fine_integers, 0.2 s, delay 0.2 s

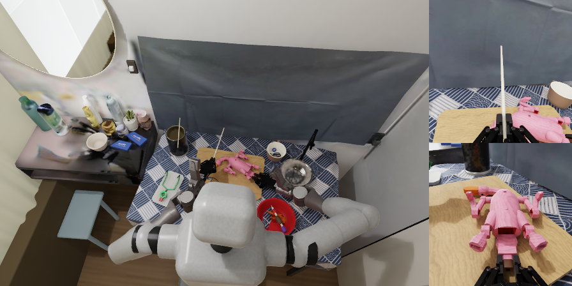R 440 -163 28, 52 78 -35, 83 -55 0, 15. L 450 61 162, 92 -37 -15, -34 -92 22, 4. Camera -181 10 1243, 56 4 -83, 7 -100 0
44018,-16264,2826,-19514,-10484,-13523,1489,45045,6060,16237,21157,-1753,17470,427

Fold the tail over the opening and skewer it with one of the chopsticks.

44149,-16176,3649,-20979,-11270,-12009,0,37207,1310,11587,20544,-1983,14555,0
